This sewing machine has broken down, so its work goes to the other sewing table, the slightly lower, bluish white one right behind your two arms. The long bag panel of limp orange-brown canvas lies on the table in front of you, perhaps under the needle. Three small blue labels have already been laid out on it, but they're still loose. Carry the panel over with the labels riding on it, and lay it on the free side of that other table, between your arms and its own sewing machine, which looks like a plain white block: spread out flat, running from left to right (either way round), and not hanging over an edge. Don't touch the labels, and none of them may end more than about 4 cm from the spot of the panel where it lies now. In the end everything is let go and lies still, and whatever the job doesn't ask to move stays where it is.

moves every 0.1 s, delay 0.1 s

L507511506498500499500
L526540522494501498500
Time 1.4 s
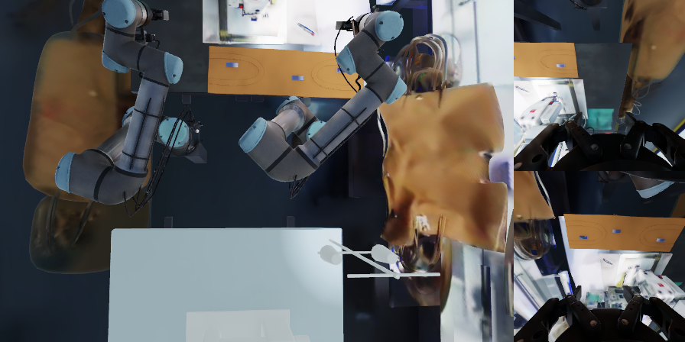C585 R604768395501588547400502499087 L423767396501588548400501501088

L555585538488502497500
L551580535488502497500
L574622537483502497500
L558598525486502498500
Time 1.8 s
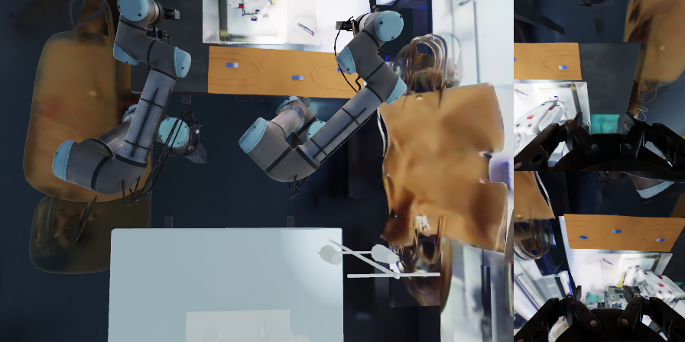C585 R604768395501588547400502499087 L432781403504591542400503502088

L575637517481502498500
L558609509485501499500
L570644493480501500500
L552612489484500501500
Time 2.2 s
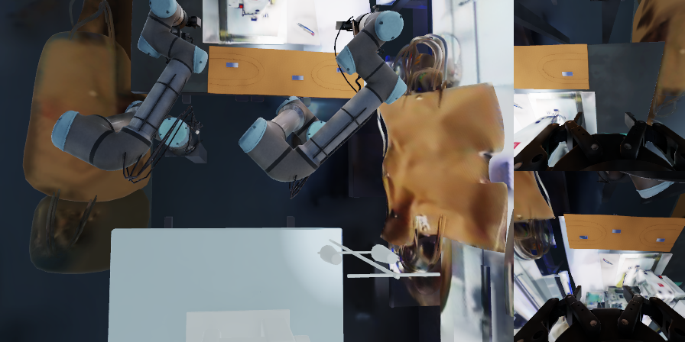C585 R604768395501588547400502499087 L448809408506596529400505503088

L556637470480500502500
L540604472485500502500
L538618457483500504500
L530614448483500505500
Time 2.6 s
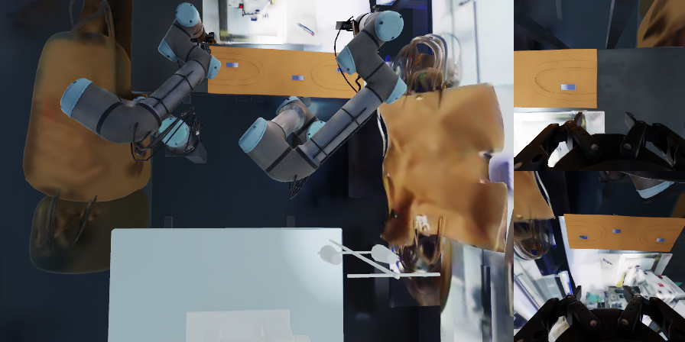C585 R604768395501588547400502499087 L461839404504599514400504502088

L522589456487500504500
L514571461489500504500
L508544474493500502500
L504526484496500501500
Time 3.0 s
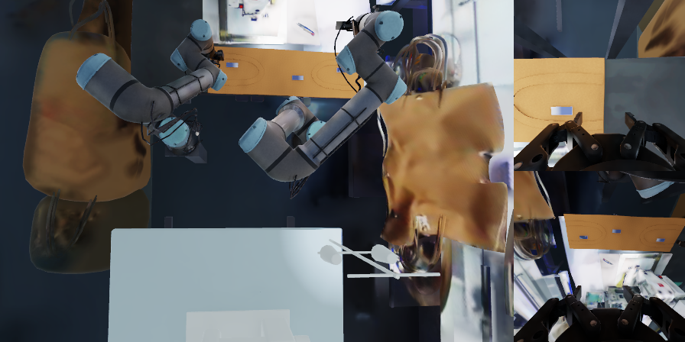C585 R604768395501588547400502499087 L467862393501600503400501502088

L502514491
L501507495
L500503498
L500502499
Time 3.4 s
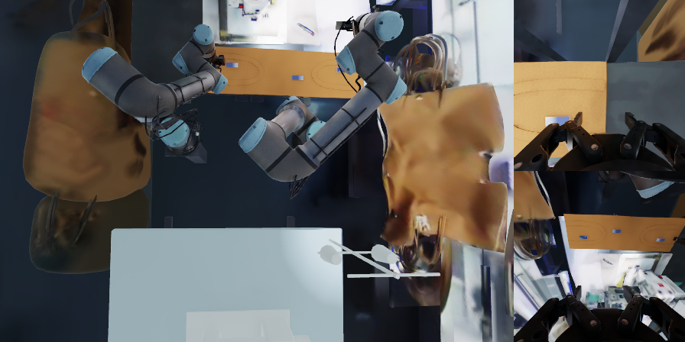C585 R604768395501588547400502499087 L468867390500600500400500502088

hold
R506505503
R524521510496501499500
R550546519492502499500
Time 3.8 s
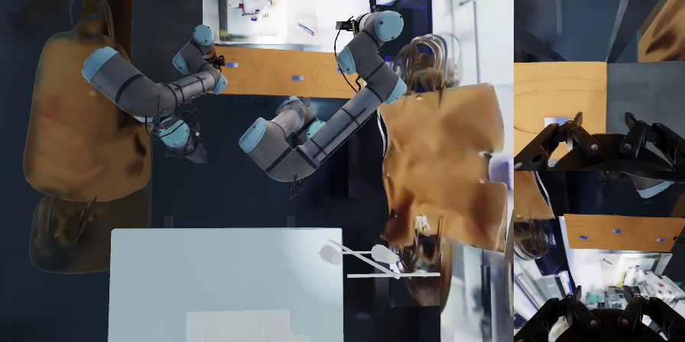C585 R604768395501588547400502499087 L468867390500600500400500502088

R578577526487503499500
R569569522489502499500
R585594521486502499500
R596619514483502499500
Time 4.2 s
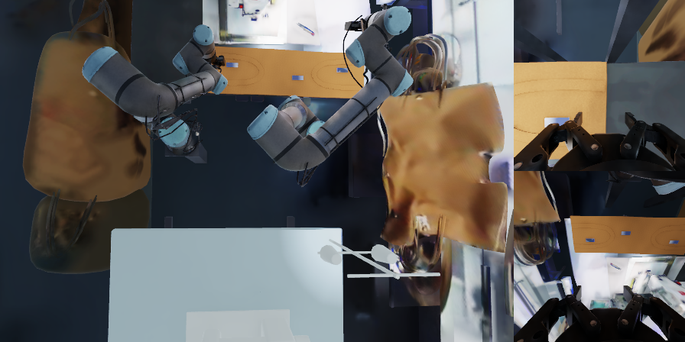C585 R618781400503592540400503500087 L468867390500600500400500502088

R579601509485502499500
R586626499482502500500
R561596496487502500500
R565618486484501501500
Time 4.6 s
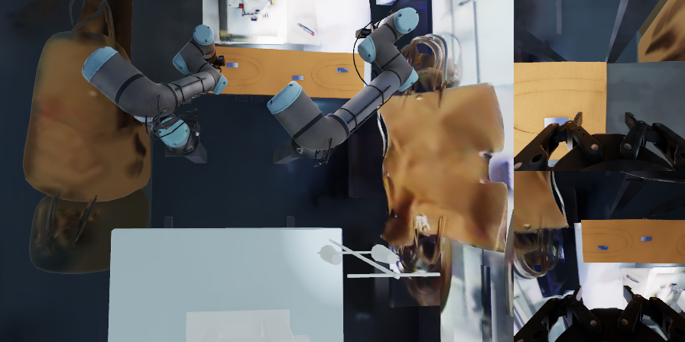C585 R639807403504596528400503501087 L468867390500600500400500502088

R547590486488501501500
R550610476485501502500
R547622466483500502500
R536600470486500502500
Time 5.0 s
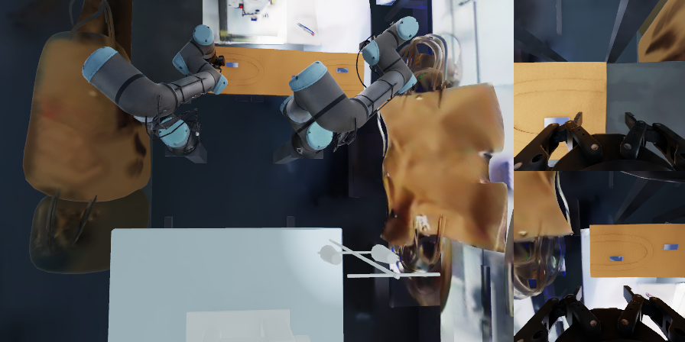C585 R654835399503599515400503502087 L468867390500600500400500502088

R530602464486500502500
R522591464488500503500
R516575468490500502500
R510553477493500502500
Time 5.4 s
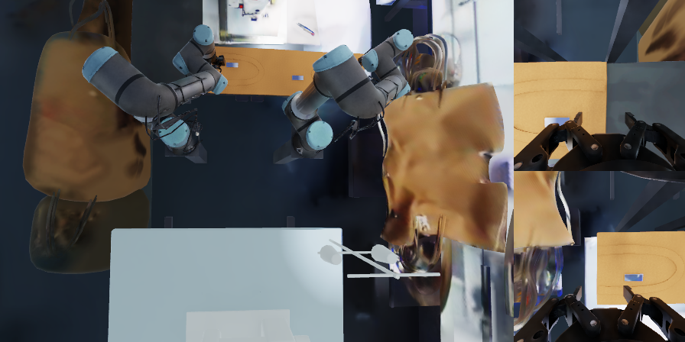C585 R661856391501600505400501502087 L468867390500600500400500502088

R505532485495500501500
R502517492
R501509495
R501505497
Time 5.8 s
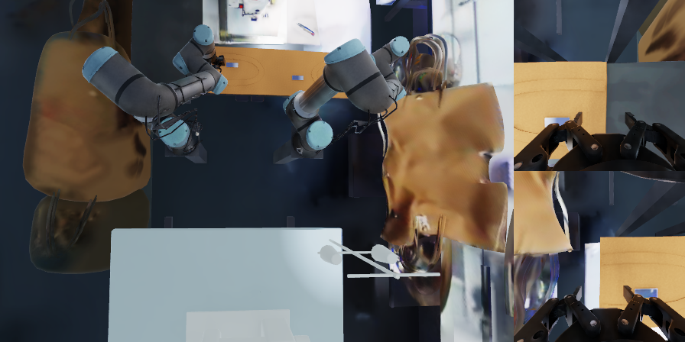C585 R662866387500600500400500502087 L468867390500600500400500502088

R500503498
hold
hold
hold
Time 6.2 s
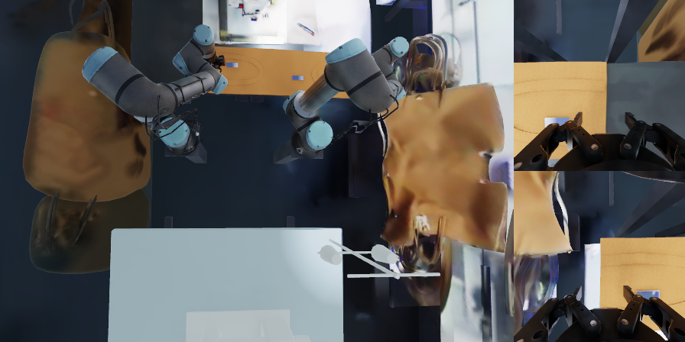C585 R662867387500600499400500502087 L468867390500600500400500502088

hold
hold
R500500501500500500460 L500501499500500500460
R499501501500499500460 L499501499500499500460
R499501501500499500460 L499502498500499500460
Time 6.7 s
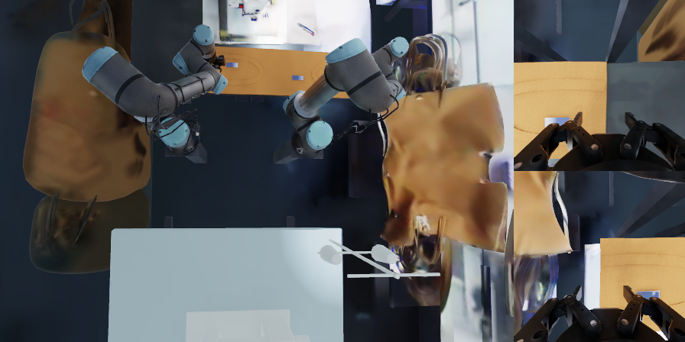C585 R662867386500600499400500502087 L468867390500600500400500502088

R498502502 L499503497
R498503502500499500467 L498504497500499501461
R498503502500500500482 L499504497500500501476
R498503501500500500493 L499503497500500501491
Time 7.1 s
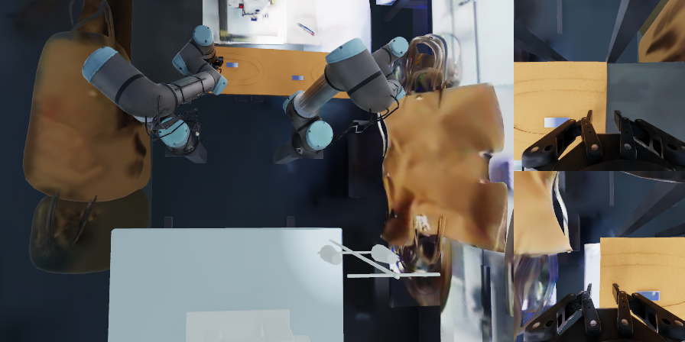C585 R662867387500600499400500501047 L468867390500600500400500501048

R498503501500500500492 L499504498500500500493
R499503501 L499504498
R499504500 L499505499
R499504500 L499505499
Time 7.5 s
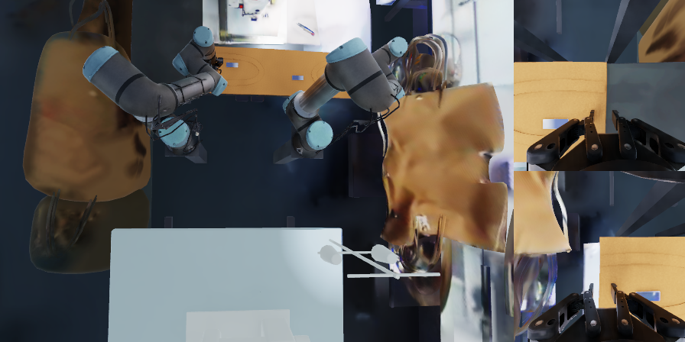C585 R662868387500600499400500501040 L467868390500600500400500501040

R500504500 L499505499
R500505500 L499505499
R500505500 L500505499
R500505500 L500505499
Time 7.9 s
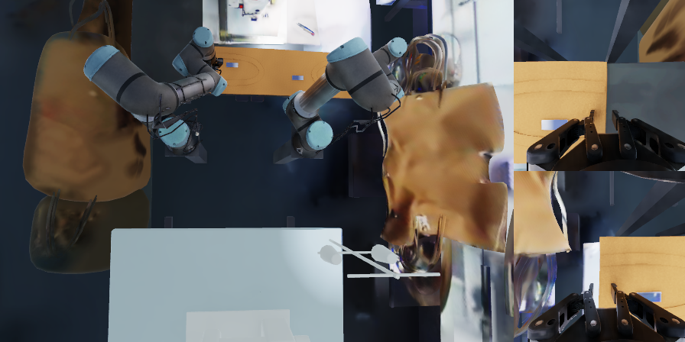C585 R662869387500600499400500501040 L467869390500600500400500501040

R500504500 L500505499
R500504500 L500505499
R500504500 L499505499
R500504500 L499505499
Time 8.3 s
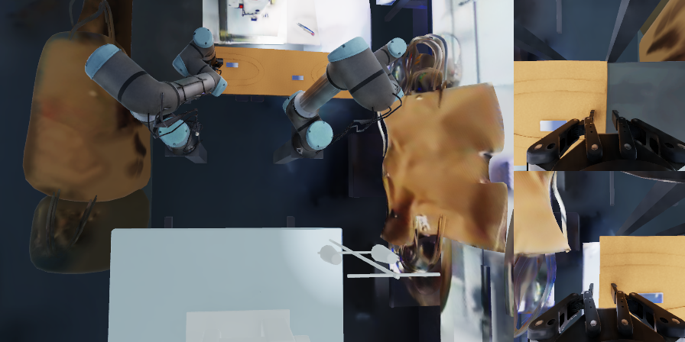C585 R662870387500600499400500501040 L467870390500600500400500501040

R500505500 L499505499
R500505500 L500505499
R500505500 L500505499
R500504500 L500505499
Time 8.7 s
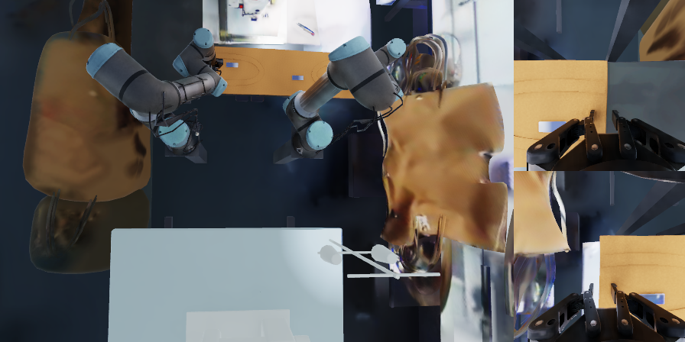C585 R662871387500600499400500501040 L467871390500600501400500501040

R499505500 L499505499
R499505500 L499505499
R500500500 L500500500
R500500500 L500500500
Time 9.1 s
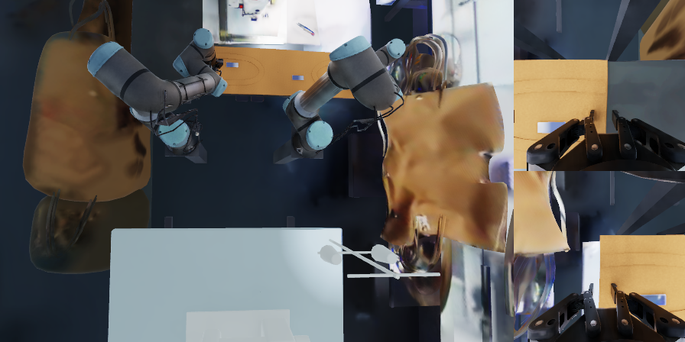C585 R662872387500600499400500501040 L468872390500600501400500501040

R500498500 L500499500
R500498500 L499498499
R500497500 L499497499
R500496500 L499496499
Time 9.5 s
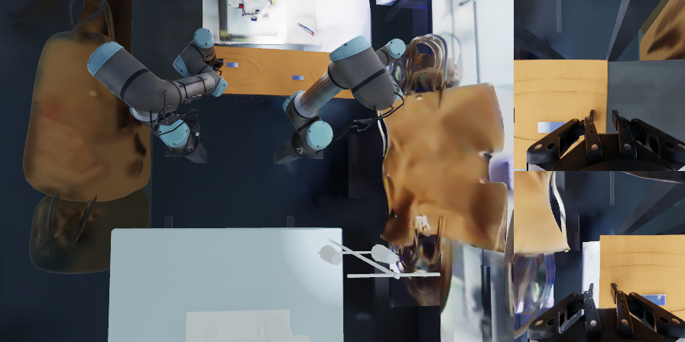C585 R662872387500600499400500501040 L468872390500600501400500501040

R501496500 L499496499
R501496501 L500497500
R501496501500500500460 L500497500500500500460
R501495501500500499460 L500496501501500500460
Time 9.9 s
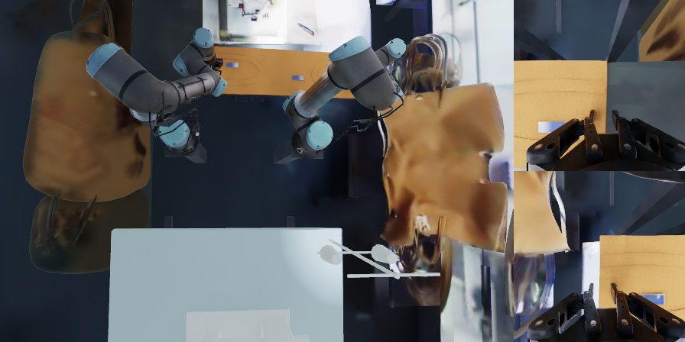C585 R662871387500600499400500501040 L467871389500600500400500501040

R501496501500500499460 L500497501501500500460
R501496501 L500498500
R501497501500500500474 L500499500500500500468
R501498501500500500490 L500500499500500500483
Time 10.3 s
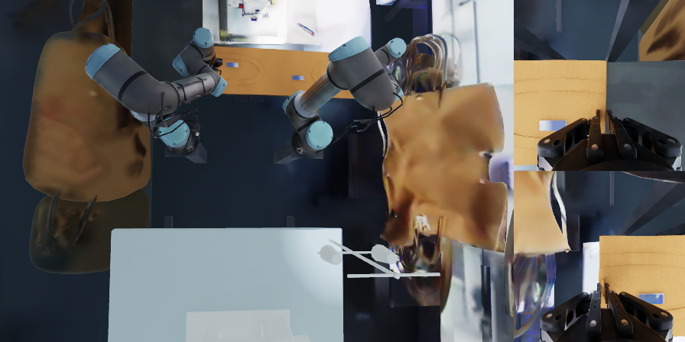C585 R662871387500600499400500501010 L467870390500600501400500501013

R501498501501500500491 L499500499500500500491
R501498501501500500491 L500500499500500500491
R501498501501500500491 L500500499500500500491
R501499500
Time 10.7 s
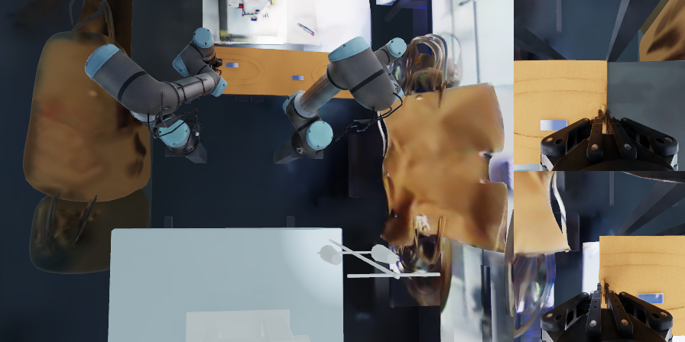C585 R662870387500600499400500501009 L467870390500600501400500501009

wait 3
R498494499500500497491 L497495501499500502491
R494489499500501495491 L496490501499500505491
R489484497500501493491 L492485502500501507491
R485481496500501491491 L489481504500501508491
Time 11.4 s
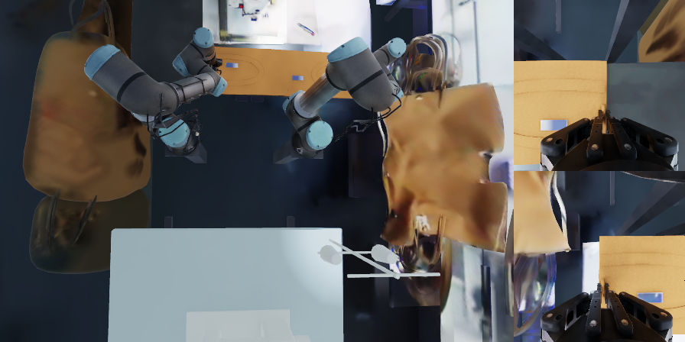C585 R661869387501600499400501501009 L467869389499600501400499501009

R481479494500502490491 L486479505500502509491
R477479493500502490491 L484478507500502509491
R473477491500502490491 L482477508500503509491
R469477490500503490491 L480475509500503509491
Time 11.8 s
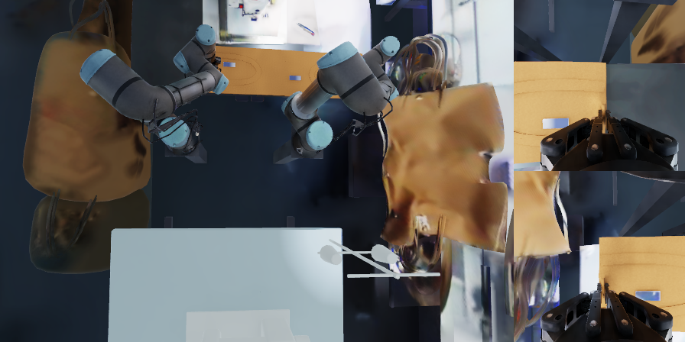C585 R657864386509600499400509502009 L464865390492600501400492502009

R464475488500503493491 L475473511501503507491
R460473487499504495491 L471471512501504505491
R456470484499504498491 L465468515501504503491
R453468483499505499491 L459466517500505501491
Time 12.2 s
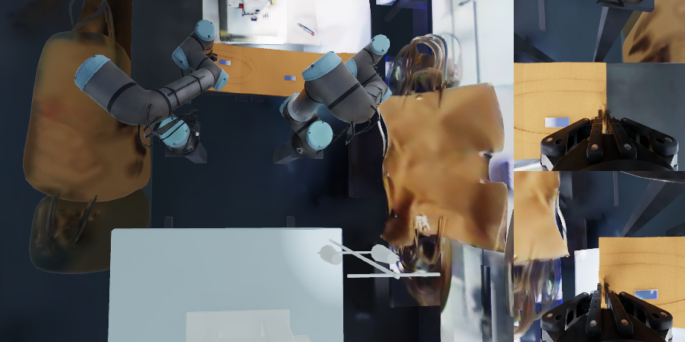C585 R649858384515599499401515505009 L458859393485599501401485505009

R448464481500506500491 L454463519500505501491
R444462480500506500491 L449460521500506500491
R440459479500507500491 L445457524500506500491
R437456479500507500491 L442455526500507500491
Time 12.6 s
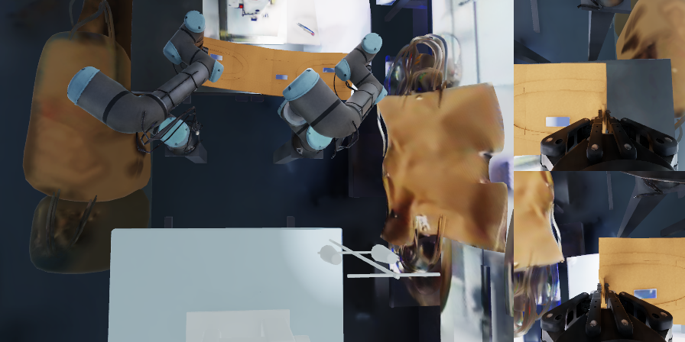C585 R637849380516599498402516509009 L448850397485599502402484509009

R435455478500507500491 L440453528500507500491
R433453478500507500491 L440451530500508500491
R433452478500507499491 L440450531500508500491
R433451478500508499491 L440450532501508500491
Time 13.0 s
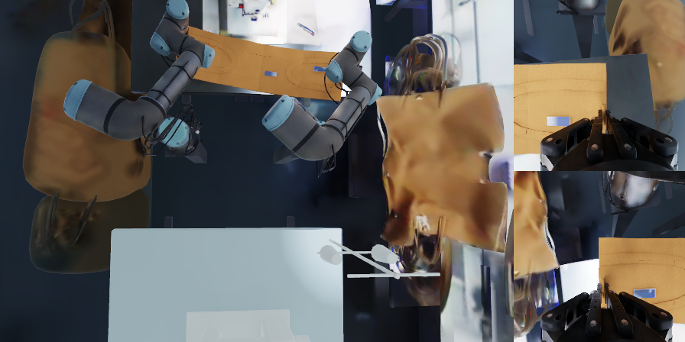C585 R620837375515599497402516516009 L432838405485599503402485516009

R433451478500508499491 L442450534501508500491
R433451477500509500491 L443451535500509500491
R434451475500509500491 L445451536500509500491
R434452473500510500491 L447451537500510500491
